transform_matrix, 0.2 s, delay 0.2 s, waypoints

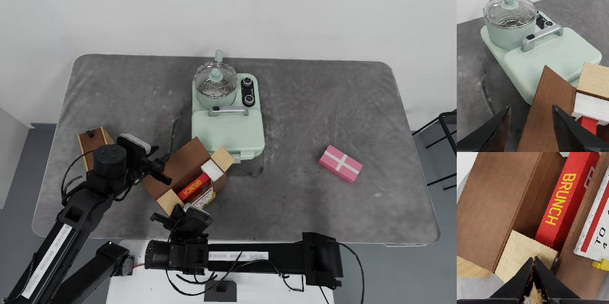R 154 130 162, 77 27 -58, -23 -73 -64, 0. L 278 167 271, 70 -44 -57, -50 -86 5, 34. Camera 4 11 941, 39 -3 -92, 2 -100 4
right matrix: 0.594 -0.227 0.772 0.154 -0.628 -0.730 0.269 0.130 0.503 -0.645 -0.576 0.162; gripper: 0.000
left matrix: 0.510 -0.503 0.698 0.278 -0.254 -0.863 -0.437 0.167 0.822 0.046 -0.568 0.271; gripper: 0.034

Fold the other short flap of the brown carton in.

right matrix: 0.600 -0.237 0.764 0.152 -0.631 -0.728 0.269 0.130 0.492 -0.643 -0.586 0.187
left matrix: 0.502 -0.499 0.706 0.277 -0.254 -0.866 -0.431 0.167 0.827 0.037 -0.561 0.271
